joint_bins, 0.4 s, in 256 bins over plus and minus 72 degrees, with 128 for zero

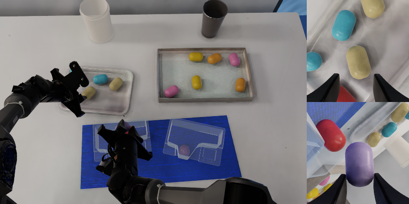R joints 79 117 -75 -70 55 -21, 272 87 114, 83 8 -56, 30 77 56, 31. L joints 1 104 -60 -36 28 91, 410 249 66, 42 -24 -88, -81 -52 -25, 39. Camera 9 1 855, 42 1 -91, 0 -100 -1

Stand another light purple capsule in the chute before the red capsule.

140 130 133 115 131 96 66 128 128 128 128 128 128 100
